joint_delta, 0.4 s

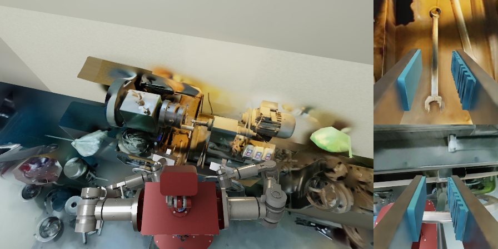R joints 148 -68 -17 115 32 -96 -59, 309 -270 80, 35 -21 -91, -34 -94 9, 20. L joints -97 -89 161 -85 24 64 -61, 420 84 39, 56 -23 -79, -33 -94 3, 29. Camera -92 -20 1406, 48 -1 -88, -1 -100 0

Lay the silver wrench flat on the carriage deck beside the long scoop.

R500500500500500500500499 L543470440539539453541495
